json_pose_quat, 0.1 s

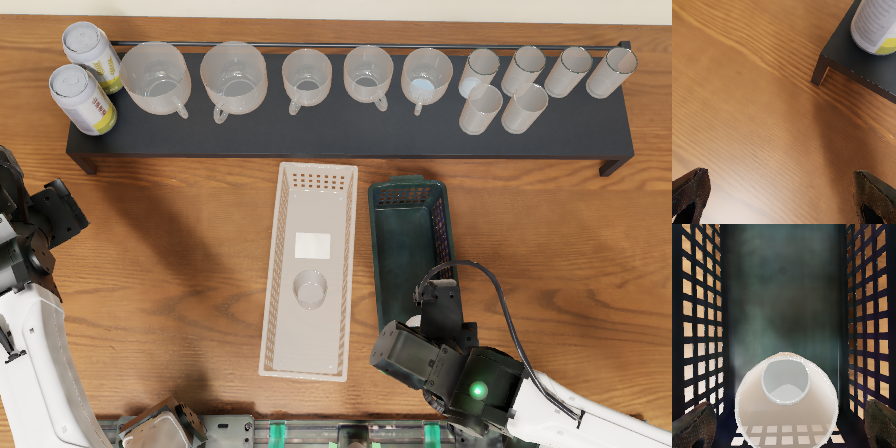R 149 -99 99, 43 3 -90, 6 -100 0, 73. L 290 427 220, 54 33 -77, 52 -85 0, 70. Camera 45 52 928, 31 -2 -95, 0 -100 3
{"right": {"position": [0.149, -0.099, 0.099], "rotation": [0.009, -0.974, -0.028, -0.223], "gripper": 0.073}, "left": {"position": [0.290, 0.427, 0.220], "rotation": [0.090, -0.906, -0.256, -0.325], "gripper": 0.070}}

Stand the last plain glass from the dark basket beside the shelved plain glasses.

{"right": {"position": [0.157, -0.100, 0.077], "rotation": [-0.001, -0.976, -0.033, -0.215]}, "left": {"position": [0.290, 0.428, 0.220], "rotation": [0.091, -0.906, -0.257, -0.325], "gripper": 0.071}}
